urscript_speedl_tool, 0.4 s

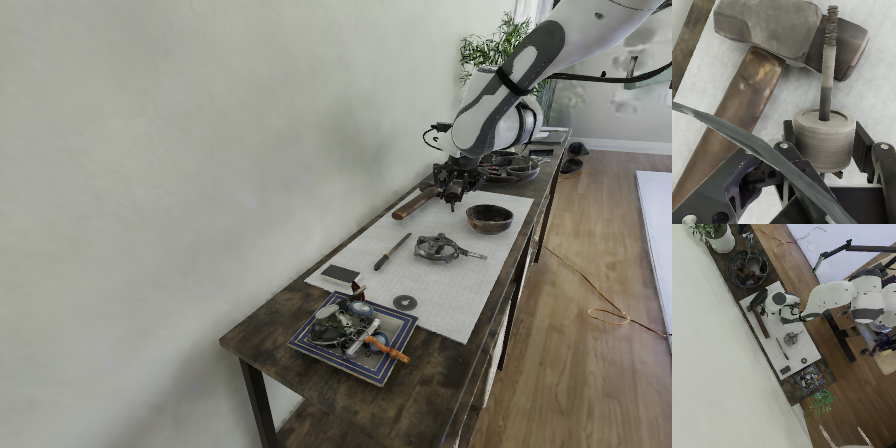R 292 376 879, -9 94 33, 97 15 -17, 44. Camera 408, -3 45 89, 100 7 0

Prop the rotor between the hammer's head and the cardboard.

speedl(in_tool([-0.001, 0.000, 0.000, 0.00, 0.00, 0.00]), a=5)
rq_move(248)
